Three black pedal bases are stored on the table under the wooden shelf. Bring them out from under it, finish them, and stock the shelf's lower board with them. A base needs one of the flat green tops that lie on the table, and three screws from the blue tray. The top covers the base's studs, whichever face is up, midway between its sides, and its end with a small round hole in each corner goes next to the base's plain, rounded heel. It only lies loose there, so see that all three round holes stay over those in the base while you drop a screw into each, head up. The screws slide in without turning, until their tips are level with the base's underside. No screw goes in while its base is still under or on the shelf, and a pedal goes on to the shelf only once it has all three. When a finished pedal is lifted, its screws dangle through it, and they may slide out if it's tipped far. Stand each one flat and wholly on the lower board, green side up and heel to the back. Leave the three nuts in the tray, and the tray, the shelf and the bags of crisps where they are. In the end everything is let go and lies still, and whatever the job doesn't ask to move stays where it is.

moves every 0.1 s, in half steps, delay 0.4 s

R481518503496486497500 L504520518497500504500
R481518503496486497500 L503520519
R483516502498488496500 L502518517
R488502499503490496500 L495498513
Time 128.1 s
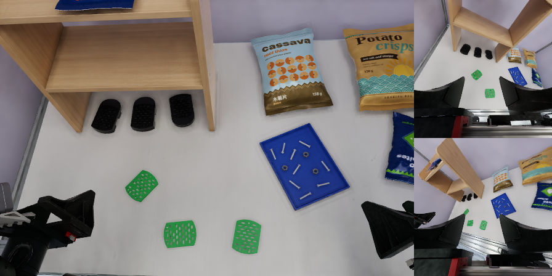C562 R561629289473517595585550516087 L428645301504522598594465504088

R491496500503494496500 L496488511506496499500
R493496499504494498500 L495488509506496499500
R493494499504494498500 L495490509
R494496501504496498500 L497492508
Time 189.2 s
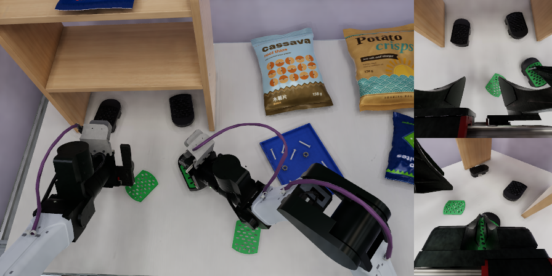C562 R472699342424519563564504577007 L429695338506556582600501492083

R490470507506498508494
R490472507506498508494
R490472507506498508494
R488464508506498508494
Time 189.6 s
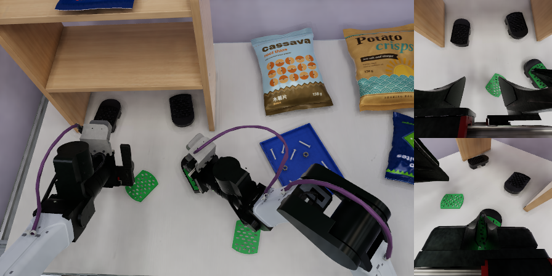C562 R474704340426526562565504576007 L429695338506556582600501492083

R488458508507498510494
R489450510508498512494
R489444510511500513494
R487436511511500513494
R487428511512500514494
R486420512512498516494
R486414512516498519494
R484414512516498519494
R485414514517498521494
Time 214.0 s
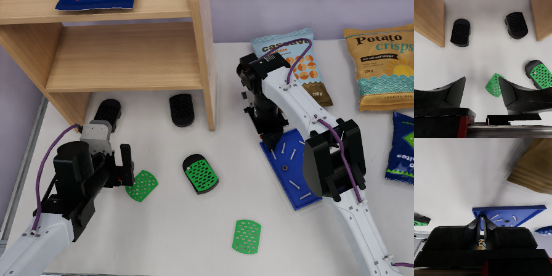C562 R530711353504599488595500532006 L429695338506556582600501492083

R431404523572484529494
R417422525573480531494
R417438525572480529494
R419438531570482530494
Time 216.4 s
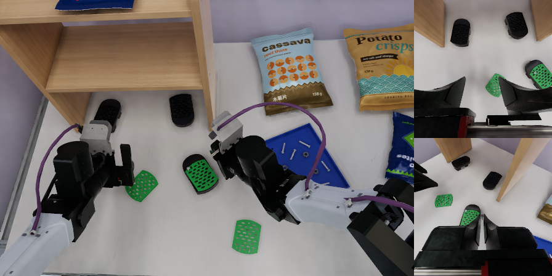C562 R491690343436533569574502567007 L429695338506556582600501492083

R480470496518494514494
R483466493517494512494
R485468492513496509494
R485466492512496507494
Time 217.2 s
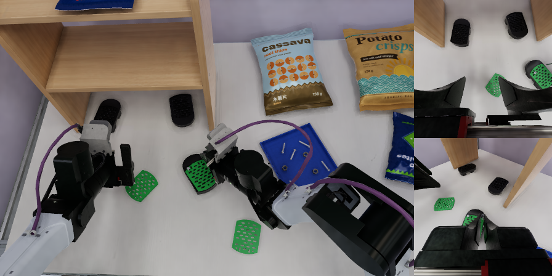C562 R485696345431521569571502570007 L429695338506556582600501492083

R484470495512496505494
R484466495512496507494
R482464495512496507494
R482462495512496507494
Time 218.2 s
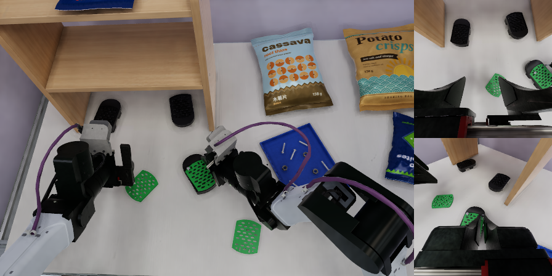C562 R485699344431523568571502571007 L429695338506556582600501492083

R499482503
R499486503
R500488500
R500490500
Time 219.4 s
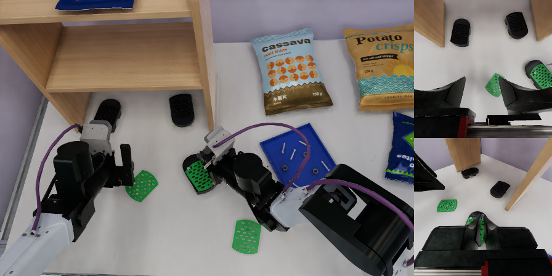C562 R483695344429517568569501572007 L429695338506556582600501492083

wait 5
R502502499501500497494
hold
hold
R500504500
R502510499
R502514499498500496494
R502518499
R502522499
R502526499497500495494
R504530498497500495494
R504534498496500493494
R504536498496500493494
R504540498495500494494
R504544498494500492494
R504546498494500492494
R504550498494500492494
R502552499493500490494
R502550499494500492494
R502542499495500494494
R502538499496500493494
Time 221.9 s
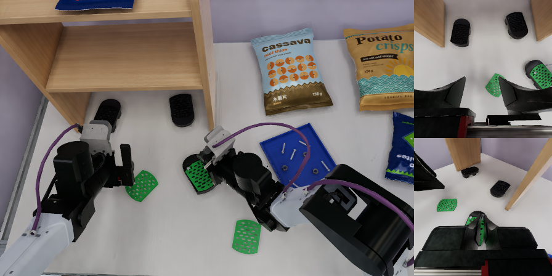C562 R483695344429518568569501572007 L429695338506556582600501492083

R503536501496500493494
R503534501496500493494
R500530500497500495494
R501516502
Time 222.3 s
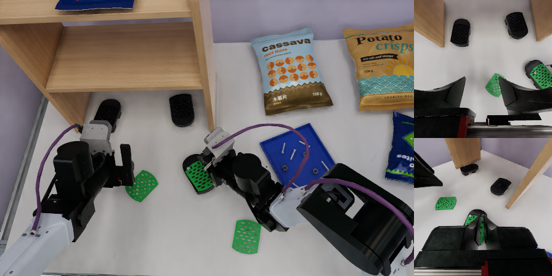C562 R484697343429520568569501572007 L429695338506556582600501492083

R502516499
R504514498
R504516498
R504514498
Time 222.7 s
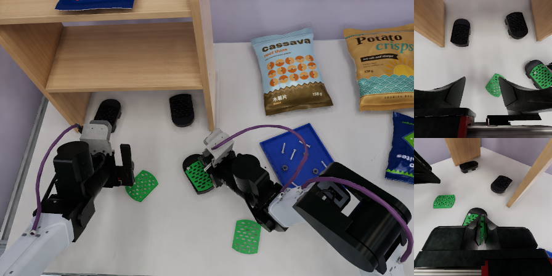C562 R484700344430521568569500572007 L429695338506556582600501492083

hold
R500492500
R500490500
R500490500
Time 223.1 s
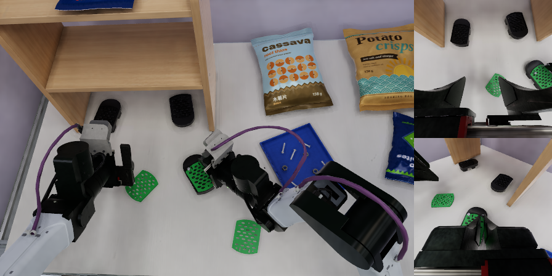C562 R484702344430523568569500572007 L429695338506556582600501492083

R500490500
R500490500
R500490500
R500492500
R500492500
R500492500
R500492500
R500494500
R500494500
R500494500
R500494500501500502514
R500494500501500502510
R500494500501500502509
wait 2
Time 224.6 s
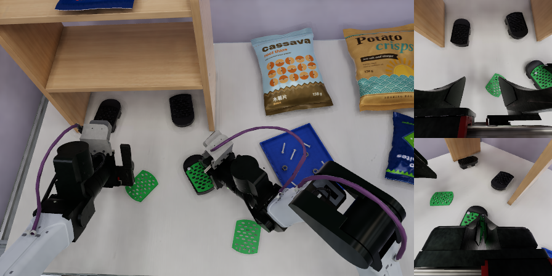C562 R484703343430524567569500572007 L429695338506556582600501492083

hold
R500484500504500503500
R500468500504500505500
R509442500504496505500
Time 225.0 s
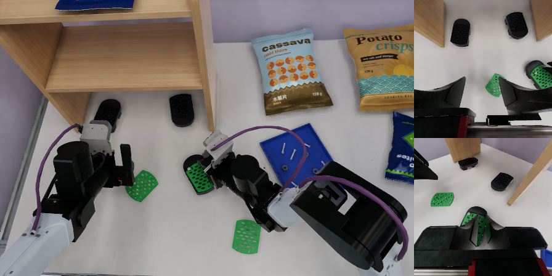C562 R484702343430523567569500572017 L429695338506556582600501492083

R519422497504494505500
R543448492493486490500
R564488489480480477500
R581532487470476461500
R587564477463472451500
R583574464460466446500
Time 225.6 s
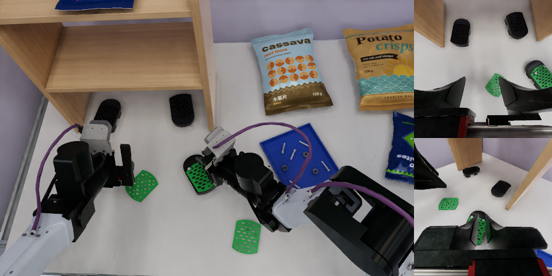C562 R484692342428518567568500574017 L429695338506556582600501492083

R579568461460464446500
R575552463464464449500
R577540467467464451500
R582538462469464451500
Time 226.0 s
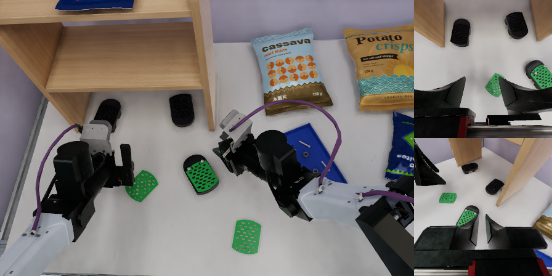C562 R496687343426531560562499578017 L429695338506556582600501492083

R584538459468464449500
R586538458470464448500
R588534457470462448500
R592536455472464447500
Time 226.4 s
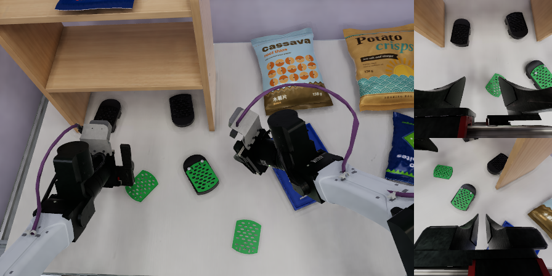C562 R508692341429555544551497586017 L429695338506556582600501492083

R593542454472464447500
R597550452471466445500
R601554455472468443500
R604550458475468441500
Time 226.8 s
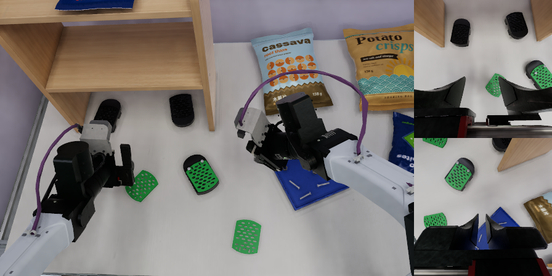C562 R519692340438572531538493592017 L429695338506556582600501492083

R603542461478468442500
R605538464482468440500
R606534466483470442500
R607532468484470441505
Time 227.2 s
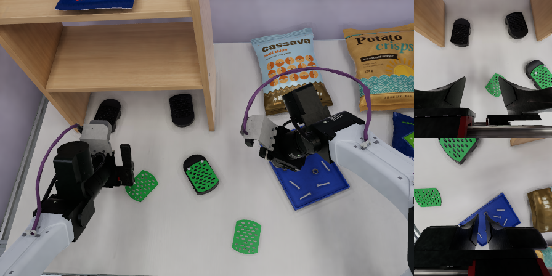C562 R530695337453586518523492597017 L429695338506556582600501492083

R603528469485472443505
R582526473486478453500
R575528472486480458500
R571532467486484462500
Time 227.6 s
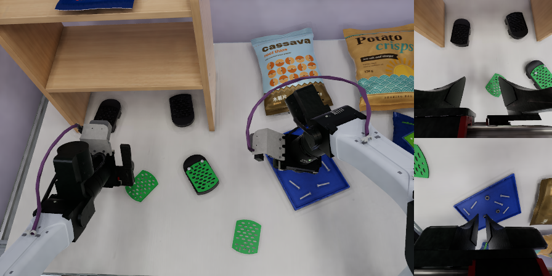C562 R543697334473596511507490599017 L429695338506556582600501492083

R569532464484484463500
R560528468485488469500
R548524476488490475500
R540526476489494481500
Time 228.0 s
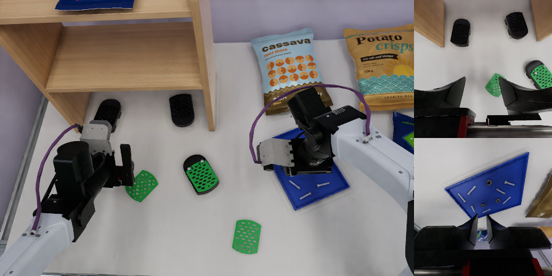C562 R551698334490599512494488599021 L429695338506556582600501492083

R536528478488496484500
R532528480488496486500
R530528483489496487500
R529530481489496487500
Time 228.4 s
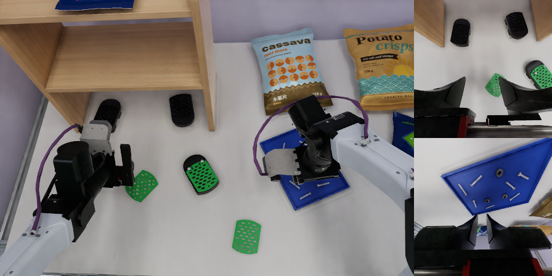C562 R557700332500599510487490599021 L429695338506556582600501492083

R526526481488498488500
R522520480488498490500
R520518481487500491500
R519518480487500491500
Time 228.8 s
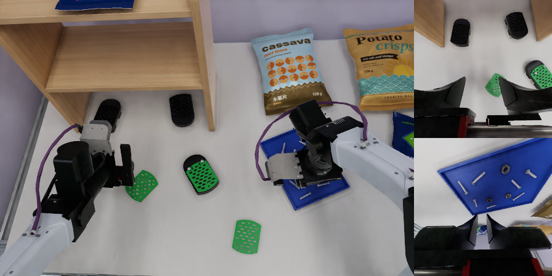C562 R559702331504599511485490598021 L429695338506556582600501492083

R519518480485500492500
R518518478485500492500
R518518478485500492500
R514516480488500493500
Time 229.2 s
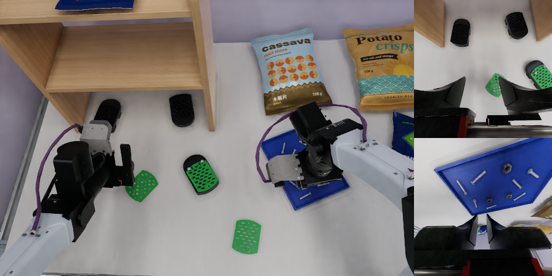C562 R559703332505599512484489598021 L429695338506556582600501492083

R510510484491500495500
R505504491
R502500495
hold
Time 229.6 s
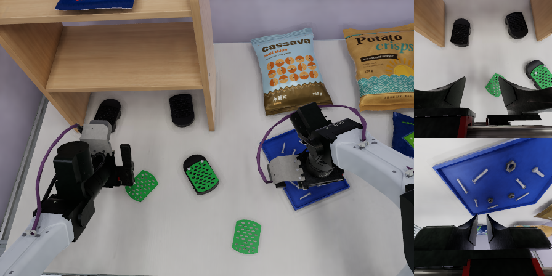C562 R561704331507599510484491598021 L429695338506556582600501492083

hold
hold
hold
R485506496497496499500
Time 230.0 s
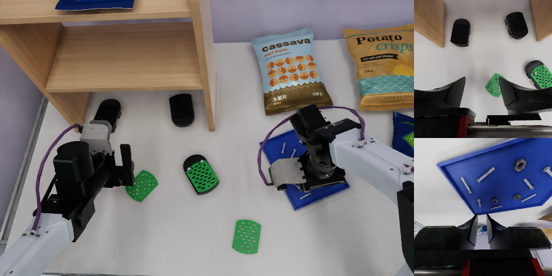C562 R562705330508599507483495598021 L429695338506556582600501492083

R471510492497492499500
R469512491495490498500
R463512489497488499500
R466510490497490499500
R470508493497492499500
R472508494497494499500
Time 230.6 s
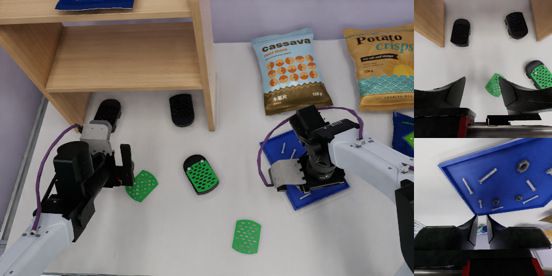C562 R561706329509599505482496598021 L429695338506556582600501492083

R475508494497494499500
R476508496
R479510499497496499500
R482508500
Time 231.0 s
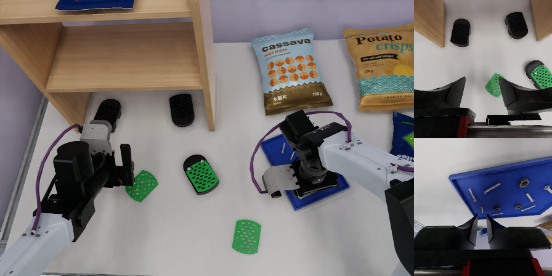C562 R557708327510599503477499597021 L429695338506556582600501492083

R484506503
R483498506
R483494506
R484494508
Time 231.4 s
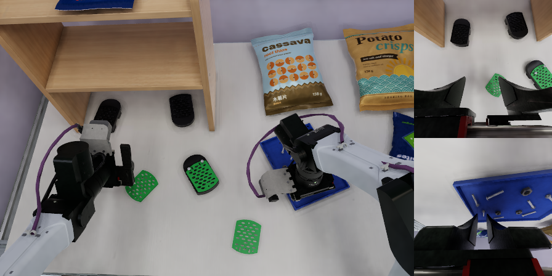C562 R556710326511599501475502597021 L429695338506556582600501492083

R483494506
R484494508
R488494508
R493494508
R496496506
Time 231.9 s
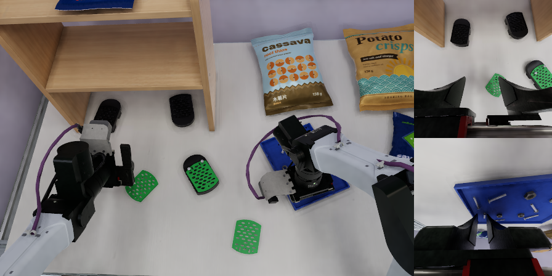C562 R556711326511599500475503597021 L429695338506556582600501492083

R497498504
hold
hold
hold
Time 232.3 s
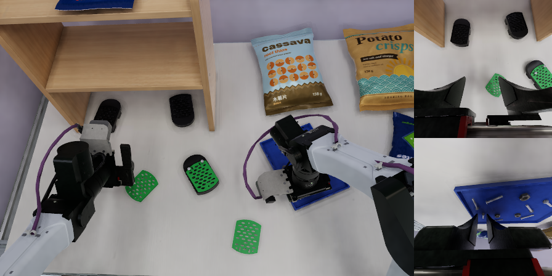C562 R554710326511599501474502597021 L429695338506556582600501492083

hold
R500508500497500499500
R500514500495500498500
R500514500
R502508499
R503504496500500500479
R503504496500500500479
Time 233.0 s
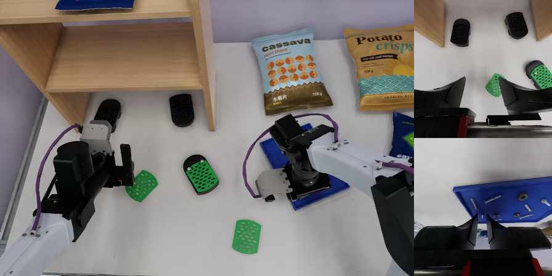C562 R554710327511599501475502597021 L429695338506556582600501492083

R503504496500500500488
R503504496499500498494
R503504496499500498494
R503504496499500498494
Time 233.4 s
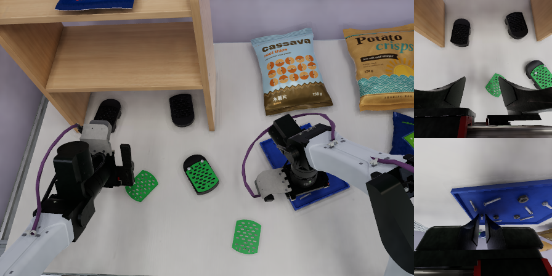C562 R554711327512599500475503597009 L429695338506556582600501492083

R503490496504500503494
R501474497510500506494
R501450497519500511494
R500426500527500514494
R478418504524508526494
R459424507516516537494
R442450500501524544494
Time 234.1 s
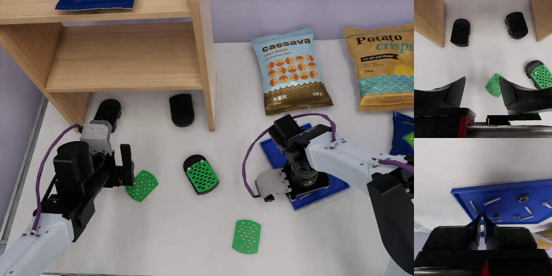C562 R554711327511599501475502597006 L429695338506556582600501492083

R430462499493528550494
R424462499492530553494
R421462499492532555494
R420460501493532559494
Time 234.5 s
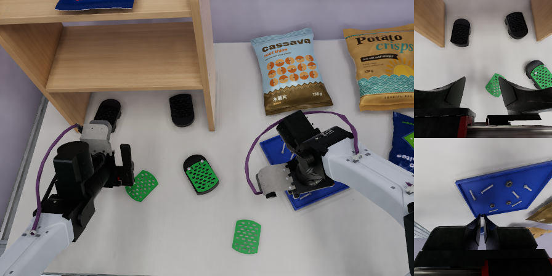C562 R552701327501599512479489597006 L429695338506556582600501492083

R418454505496532560494
R412444512502532564494
R410438513505532564494
R410436513508532565494
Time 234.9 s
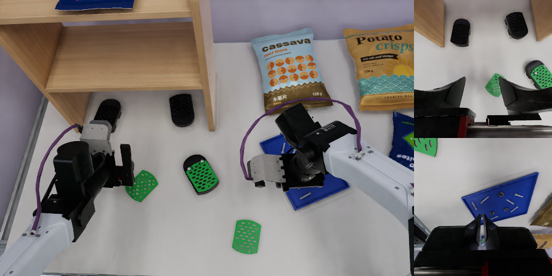C562 R543699325482598507494491599006 L429695338506556582600501492083

R415442508507530564494
R412442507508528565494
R407438510512526565494
R402430510515526566494
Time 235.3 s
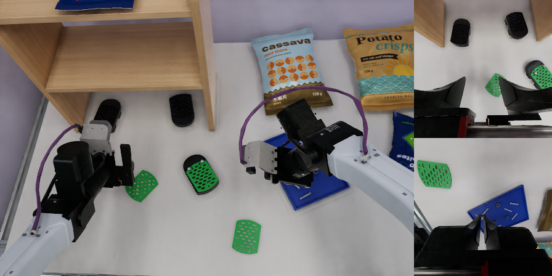C562 R533695325461591510511493599006 L429695338506556582600501492083

R400424514519526566494
R401416517524526566494
R403414521525526565494
R407420523530526566494
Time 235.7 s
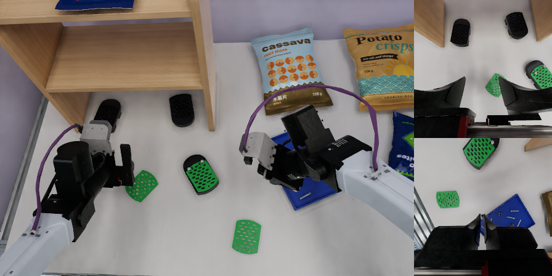C562 R524692324443580519528497596006 L429695338506556582600501492083

R409426529534528564494
R415432531538530564494
R415430535541532565494
R417430539542532564494
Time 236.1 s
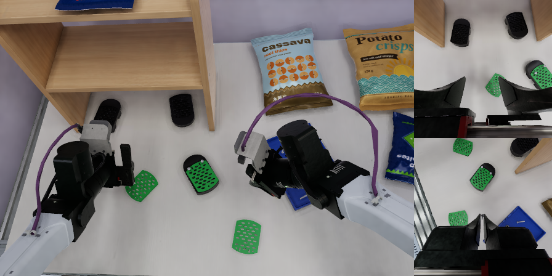C562 R512688323428563531540501592006 L429695338506556582600501492083

R421434539543534561494
R433442540540532554494
R443450539536528547494
R465464537528522535494
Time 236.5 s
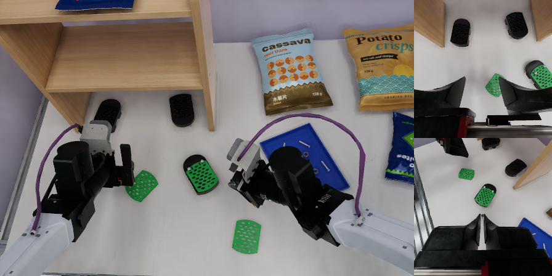C562 R500688322421542545550501587006 L429695338506556582600501492083

R483474533521518525494
R493478526515512517494
R494478519512508514494
R494476514511504513494
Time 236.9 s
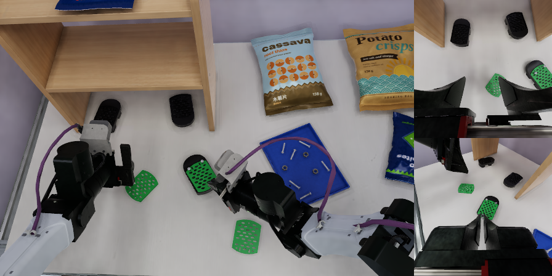C562 R490691324421525556558500581006 L429695338506556582600501492083

R493480512507504510494
R494480510507504510494
R494484510506504508494
R494486510505502506494
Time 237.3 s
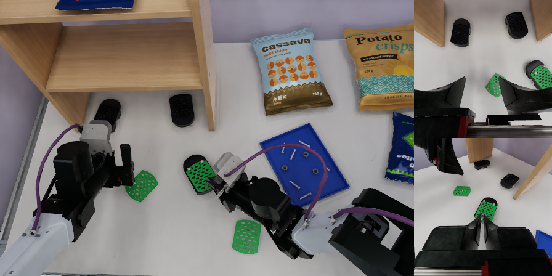C562 R489694326424522561562499578006 L429695338506556582600501492083

R492488511505502506494
R492486511505502506494
R492482511505502506494
R490476512508502507494
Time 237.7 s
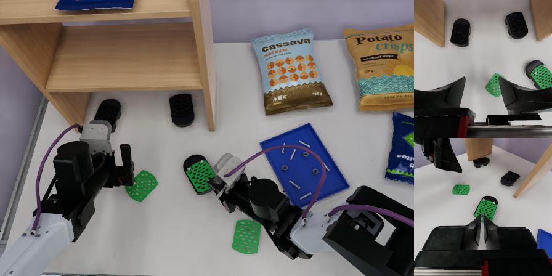C562 R489696326424523561563500578006 L429695338506556582600501492083

R490470512509502509494
R490470512509502509494
R490470512509502509494
R490470512509502509494
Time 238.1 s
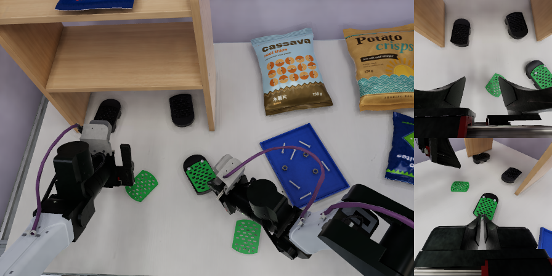C562 R489699326425525561563500578006 L429695338506556582600501492083

R489470510509502509494
R489472510506502508494
R492478506505500506494
R495488504
R498494501
R500498500
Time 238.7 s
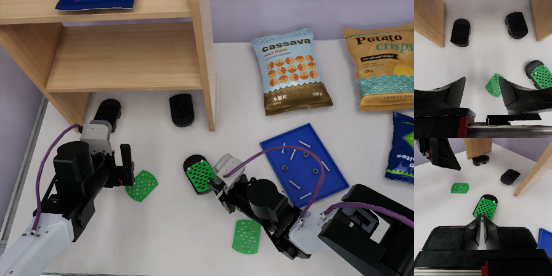C562 R489697327425523562563499578007 L429695338506556582600501492083

hold
hold
R500506500
R500510500498500496494
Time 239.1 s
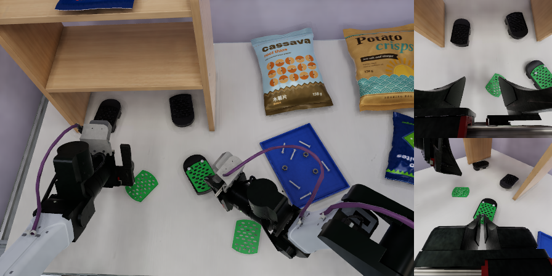C562 R488695327424520562563499577007 L429695338506556582600501492083

R502514499
R502518499
R504524498496500495494
R504524498496500495494
R504522498496500495494
R504522498496500495494
R502522499496500495494
R502522499496500495494
